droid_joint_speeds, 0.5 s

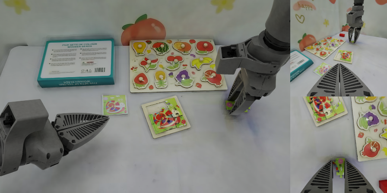R joints 13 -30 -128 -71 43 -35 53, 580 -227 25, 0 0 -100, 99 -12 0, 36. L joints 95 34 -5 -117 -11 33 -56, 503 115 99, 47 -74 -48, -84 -54 0, 0. Camera 256 45 584, 54 -5 -84, -4 -100 3

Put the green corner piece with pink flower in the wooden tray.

[0.06, -0.02, 0.00, -0.05, 0.00, -0.03, 0.03, 0.72, 0.00, 0.00, 0.00, 0.00, 0.00, 0.00, 0.00, 1.00]
